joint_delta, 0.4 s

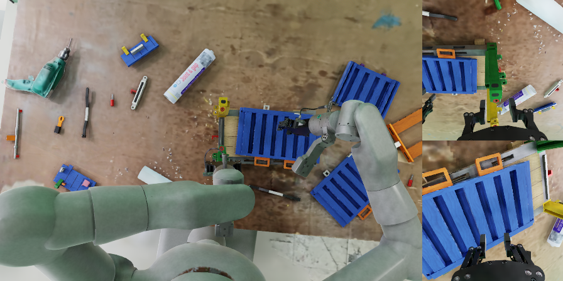R joints 75 50 -72 -85 2 -49 80, 453 -168 136, -1 40 -92, 15 91 39, 28. L joints -148 11 118 -112 -36 1 -64, 315 10 254, 28 6 -96, -19 98 0, 36. Camera 265 32 1150, 12 2 -99, 16 -99 0

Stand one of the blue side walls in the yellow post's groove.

R686434277479491515502499 L501500500500501501500501
